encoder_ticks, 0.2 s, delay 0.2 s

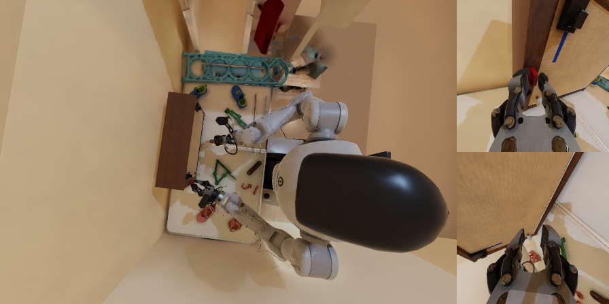R joints -90 -59 61 -121 30 42 -30, 421 -148 180, 81 13 -57, -52 -27 -81, 33. L joints 81 -73 -57 -81 61 1 25, 496 96 200, 92 -39 10, -40 -89 21, 16. Camera 323 -55 1189, 1 -4 -100, -99 -12 0
1022,1373,2741,667,2389,2530,1704,33,2970,1215,1399,1121,2743,2059,2328,16

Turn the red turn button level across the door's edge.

1187,1450,2638,649,2775,2701,1433,33,2996,1169,1338,1131,2471,1880,2268,16
